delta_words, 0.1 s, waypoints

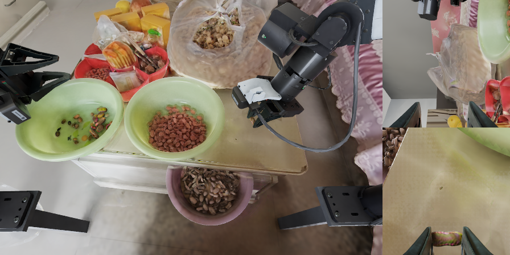R 157 369 256, -34 93 -13, -34 1 94, 26. L -261 253 292, 97 0 25, 0 100 -1, 41. Camera 437, 1 85 53, 100 -1 0

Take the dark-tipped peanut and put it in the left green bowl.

R left 10 up 40 away 10 tipnear 1 close 2 L down 1 near 1 tipaway 0 open 1
